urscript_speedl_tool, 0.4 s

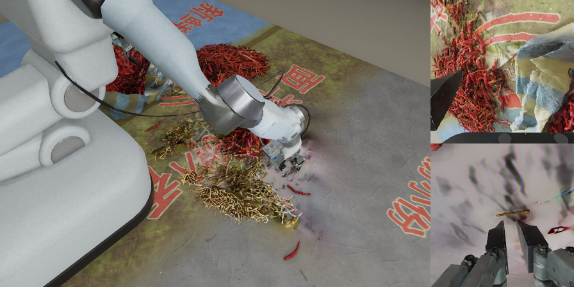R 304 979 821, 33 92 19, -50 0 86, 14. L -277 788 1256, 58 81 -1, -81 58 -13, 101. Camera 990, 0 72 70, 100 0 0

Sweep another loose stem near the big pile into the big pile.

speedl(in_tool([0.070, 0.000, -0.028, 0.00, 0.00, 0.00]), a=5) # right
rq_move(219) # right
speedl(in_tool([0.000, 0.000, 0.000, 0.00, 0.00, 0.00]), a=5) # left
rq_move(0) # left
